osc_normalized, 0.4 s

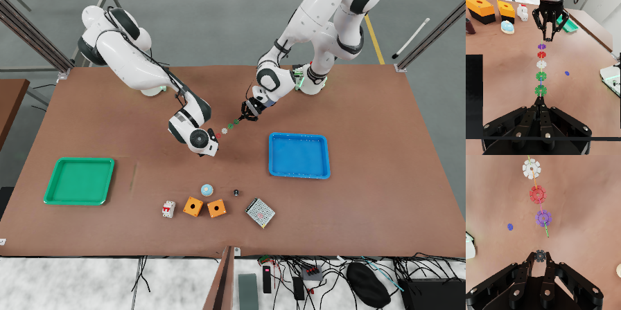R 459 -182 103, -27 -21 -94, 83 43 -34, 30. L 293 62 109, 16 -66 -74, -71 -60 38, 2. Camera 848 29 1043, -34 -1 -94, 0 100 -1

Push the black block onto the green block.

[0.053, 0.098, 0.025, -0.004, 0.047, 0.149, 0.99, 0.000, 0.000, 0.000, 0.000, 0.000, 0.000, 1.00]
